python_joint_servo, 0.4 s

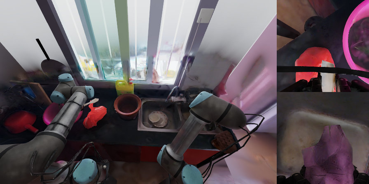R joints 49 -56 105 -139 -90 -145, 539 -584 95, 0 0 -100, -97 -26 0, 80. L joints 97 -95 109 -101 -88 42, 408 494 370, -4 3 -100, 57 82 0, 25. Camera -99 0 1113, 70 3 -72, 5 -100 1
right.servo_j([0.864, -0.971, 1.835, -2.432, -1.569, -2.536])
right.gripper.move(0.080)
left.servo_j([1.694, -1.666, 1.898, -1.759, -1.539, 0.735])
left.gripper.move(0.025)

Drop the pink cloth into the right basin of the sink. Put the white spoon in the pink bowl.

right.gripper.move(0.041)
left.servo_j([1.995, -1.478, 1.735, -1.795, -1.524, 1.035])
left.gripper.move(0.000)
